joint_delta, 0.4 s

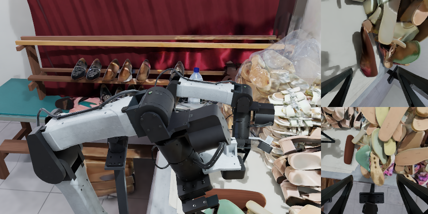R joints -12 76 97 -85 -7 -10, 269 -268 305, 45 2 -89, 0 -100 -3, 98. L joints -16 140 139 -83 40 3, 436 -13 140, -12 -63 -76, -33 -70 63, 97. Camera 159 -651 763, 2 85 -52, 100 -3 0

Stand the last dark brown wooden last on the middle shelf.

L489515452537499496501
